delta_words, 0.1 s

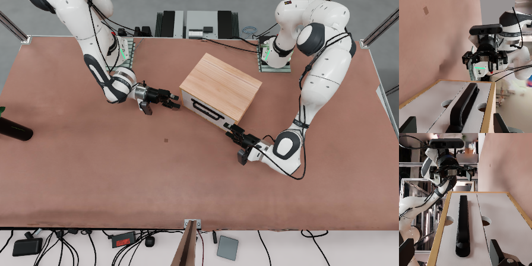R -97 885 463, 96 0 -28, 0 100 2, 89. L 131 875 319, -75 27 60, -22 -96 15, 88. Camera 1052, 1 95 32, 100 -1 0

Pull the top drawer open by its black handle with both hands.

R right 5 near 2 tipnear 1 cw 1 L left 6 up 4 tipnear 1 ccw 1 tipleft 1 open 1
